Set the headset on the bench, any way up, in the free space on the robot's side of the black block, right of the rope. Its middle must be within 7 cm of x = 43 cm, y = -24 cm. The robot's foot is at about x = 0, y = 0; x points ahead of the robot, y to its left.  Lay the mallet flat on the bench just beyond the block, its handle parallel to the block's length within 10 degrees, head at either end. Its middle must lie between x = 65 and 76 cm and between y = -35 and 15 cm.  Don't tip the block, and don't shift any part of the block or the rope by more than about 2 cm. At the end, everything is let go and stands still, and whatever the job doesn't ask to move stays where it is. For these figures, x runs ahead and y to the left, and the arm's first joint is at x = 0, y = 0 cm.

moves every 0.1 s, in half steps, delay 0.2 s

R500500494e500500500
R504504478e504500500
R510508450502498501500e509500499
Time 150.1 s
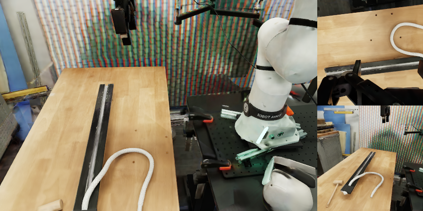C540 R481570405512599505492506401084e592490398

R519514417504498500500e517500500
R532518384506498500500e526502499
R547522360509498504500e536502501
R566526345510498506500e547504505
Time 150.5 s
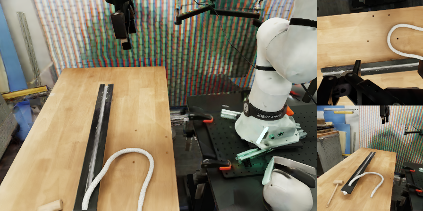C540 R481571398513599506494507400084e592490398

R586530336512498509500e558504511
R607534333513498511500e563506520
R628538335514498514500e567508528
R646542344515498516500e567510538
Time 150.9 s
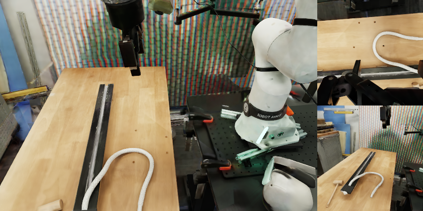C540 R490575373513598512496512401084e595490399

R662546356516498521500e567512549
R676550375514498525500e563514558
R685552397513496528500e559518570
R691554421511496532500e553520580
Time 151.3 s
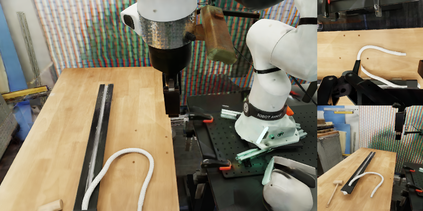C540 R509581349510598519498519402084e601491401

R690556446508496535500e545524590
R686556468503496537500e533526598
R675558490498496540500e522528605
R661558510493496540500e510530609
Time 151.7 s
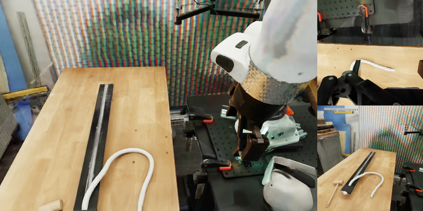C540 R543590330496596527498527404084e607493411

R644556527489498541500e497532608
R627554538485498539500e487534606
R609550546481498538500e475536604
R590548550478496534500e467536599
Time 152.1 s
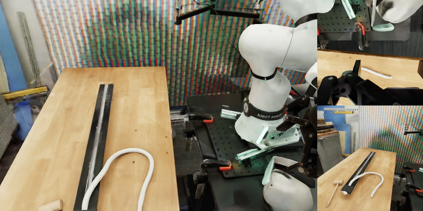C540 R567598329481594527496527404084e607495422

R573544549475496531500e458538593
R555540547472496528500e454538585
R542536542471496525500e451536578
R529530537472496522500e452534569
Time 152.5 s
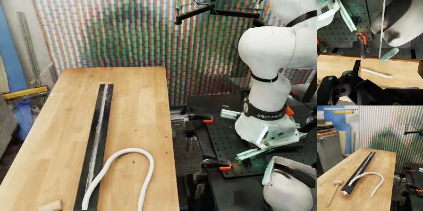C540 R585606336465591521494520402084e603499433

R519526529474496518500e454532559
R511520521477498515500e460528549
R505514515480498512500e468524539
R500508506484498509500e477520532
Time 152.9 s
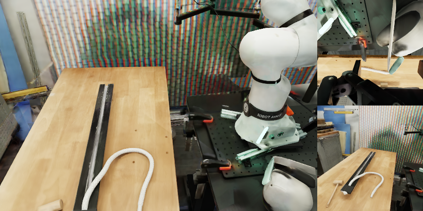C540 R593612342455588511494510401084e595502441

R496504500487498506500e484516524
R493500495490498503500
R493498495493498502500
R493498495493498502500
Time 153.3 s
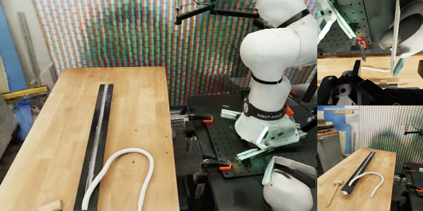C540 R594614345451587506494504400084e592504444

R495498496493498502500
R495500496
hold
hold
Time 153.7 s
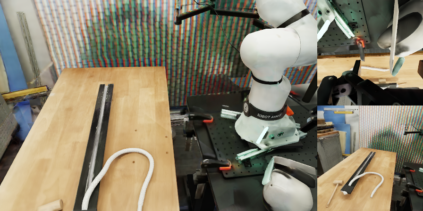C540 R594614344450587504494501400084e592505445

hold
hold
hold
hold
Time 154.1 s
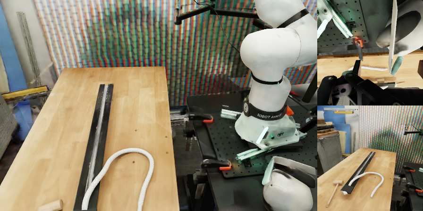C540 R593614344450587502495499400084e591506447

hold
R478508491502498501460
R454516480502494501460
R447528477504496500460
R452536486503498497460e361452393
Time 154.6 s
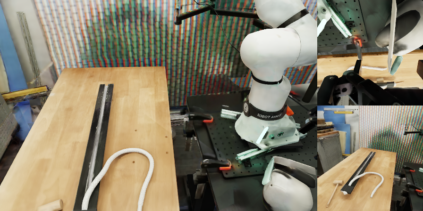C540 R592614343449586501496499400077e590505446

R462540492506500496468e309458371
R473550498504500495477e259476348
R476568506506500496487e244502325
R472580511506502500500e254528316
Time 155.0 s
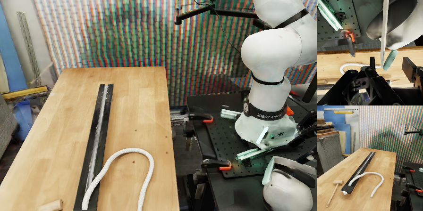C540 R585616339449586498498497400039e580502439

R472580513508502501500e296540334
R472574513507502503500e339544355
R476558512507504503500e389538393
R483534511506504502500
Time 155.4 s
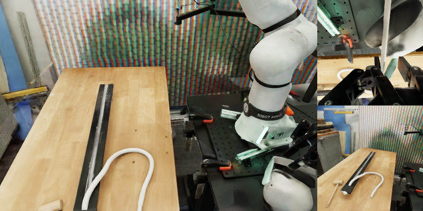C540 R584622339451587498500497400031e555502424

R487510506504504501493
R484500502501506503493
R484500502501506503494
R485502501
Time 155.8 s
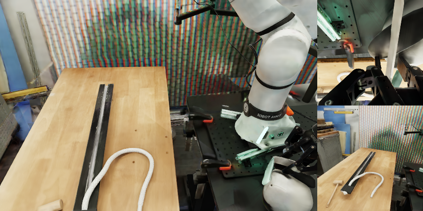C540 R583629340451587499500499400030e542506411

R485502501
R485502501
R485502501
R485502501
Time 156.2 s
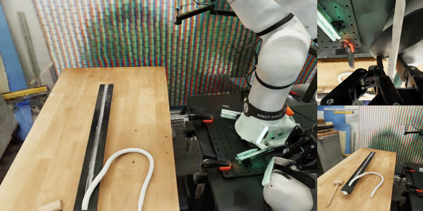C540 R583629340451587499500499400024e541507411

R485502501
R485502501
R485502501502504501477
R485502501502504501477
R485502499502504501479e502500501
R484502502504504501489e496504500
R483502504504504501500e496502499
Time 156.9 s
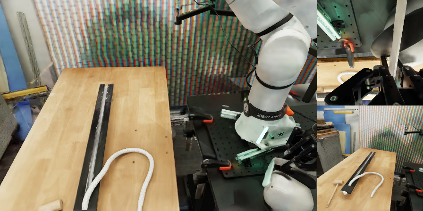C540 R583628340451587499500499400008e540508411

R483502504504504501500
R483502504504504501500e496502499
R483502504504504501497e499500497
R483502504503504503497e503498499
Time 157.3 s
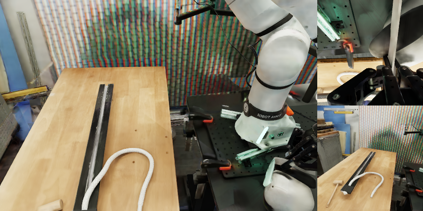C540 R583628340451587499500498400004e540508411

R485502505503504503497e503498499
R485502505503504503497e505496498
R489490506503504503497e507496509
R492476505503504503497e508498518
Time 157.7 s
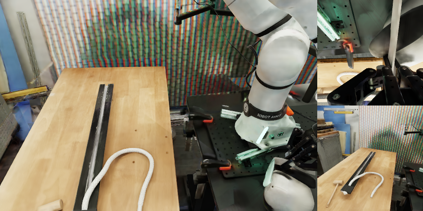C540 R583628340451587498500498400004e539509411

R496442505503504503497
R499410504503504503497
R485388501
R470378495e469558591
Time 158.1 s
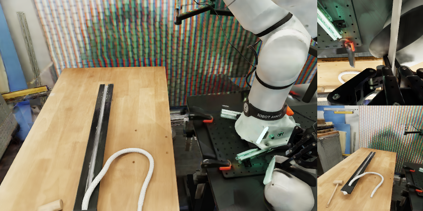C540 R583627341451587499500499400004e539509411

R470404495e476548581
R475434497504504495497
R485458501504502495497
R490470503
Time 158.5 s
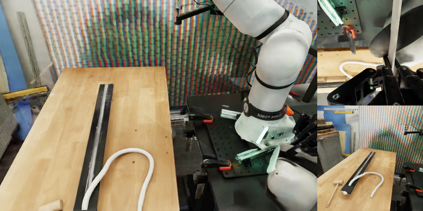C540 R581614341449586499499498400004e535514419

R493472502
R491474501
R492476499
R493480495
